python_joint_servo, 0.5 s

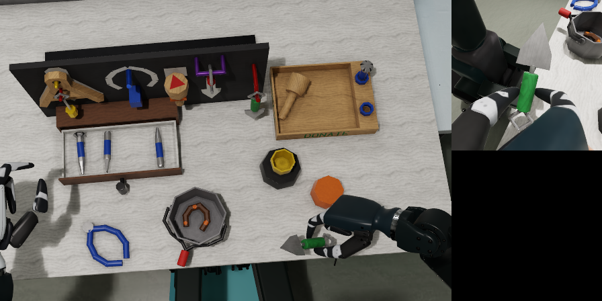R joints -29 -56 28 -23 8 8 47, 311 -146 101, -34 70 -63, 90 43 -2, 17, tips -7 74 199, 0 110 196, -12 80 139, -35 88 135, -57 99 133. L joints -24 81 -48 -23 -7 7 51, 441 337 243, 62 -71 -35, 74 36 58, 24, tips -16 85 185, -7 162 173, 5 111 123, 28 117 119, 51 127 115. Camera 150 28 1231, 30 -2 -95, -6 -100 0
right.servo_j([-0.500, -0.980, 0.480, -0.398, 0.138, 0.147, 0.824])
right.gripper.move(0.017)
right.move_thumb(-0.007, 0.074, 0.199)
right.move_index(0.000, 0.110, 0.196)
right.move_middle(-0.012, 0.080, 0.139)
right.move_ring(-0.035, 0.088, 0.135)
right.move_little(-0.057, 0.099, 0.133)
left.servo_j([-0.425, 1.421, -0.843, -0.403, -0.120, 0.127, 0.894])
left.gripper.move(0.024)
left.move_thumb(-0.016, 0.085, 0.185)
left.move_index(-0.007, 0.162, 0.173)
left.move_middle(0.005, 0.111, 0.123)
left.move_ring(0.028, 0.117, 0.119)
left.move_little(0.051, 0.127, 0.115)

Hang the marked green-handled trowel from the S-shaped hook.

right.servo_j([-0.306, -0.802, 0.350, -0.192, 0.557, 0.055, 0.743])
right.gripper.move(0.000)
left.gripper.move(0.029)
left.move_thumb(-0.015, 0.085, 0.185)
left.move_index(-0.007, 0.161, 0.173)
